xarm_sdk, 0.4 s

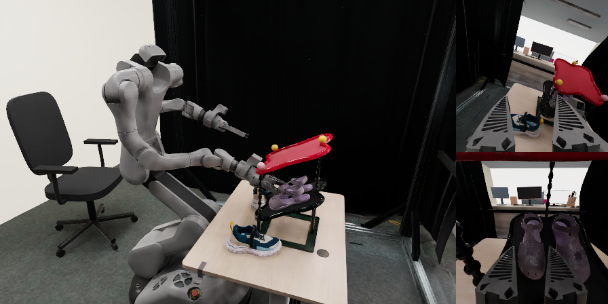R 612 65 169, 94 3 -34, 4 -100 1, 84. L 359 269 346, 94 2 -35, 14 -94 31, 119. Camera 780 -1136 786, -32 88 -34, 94 34 0
right.set_servo_cartesian([612.3, 65.2, 169.3, 178.5, -69.9, 3.7])
right.set_gripper_position(593)
left.set_servo_cartesian([359.3, 269.3, 346.0, 138.3, -62.0, 46.6])
left.set_gripper_position(839)

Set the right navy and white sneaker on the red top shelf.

right.set_servo_cartesian([574.1, 56.0, 177.4, 179.4, -67.3, 3.9])
right.set_gripper_position(603)
